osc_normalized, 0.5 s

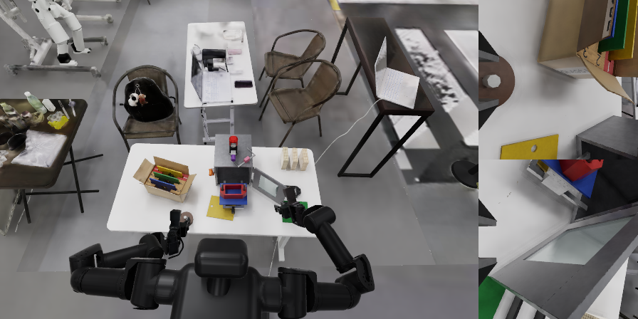R 457 -252 124, 53 35 -77, 48 -88 -7, 34. L 366 245 76, 76 0 -65, 0 -100 0, 40. Camera -106 -48 1380, 56 2 -83, 6 -100 2

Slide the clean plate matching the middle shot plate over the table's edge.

[0.014, -0.316, -0.133, -0.017, 0.109, 0.141, 0.40, 0.000, 0.000, 0.000, 0.000, 0.000, 0.000, 0.25]
